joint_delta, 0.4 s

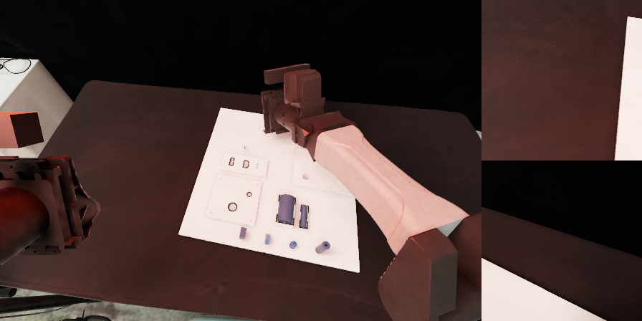R joints 18 150 132 -15 1 1, 650 -51 45, 81 23 -55, 28 -96 0, 39. L joints 0 72 71 -41 -2 -1, 335 253 213, 74 3 -67, 3 -100 -1, 25. Camera 225 38 528, 53 0 -85, 1 -100 1

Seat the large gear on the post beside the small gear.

R465349370531490492508 L500500500500500500501
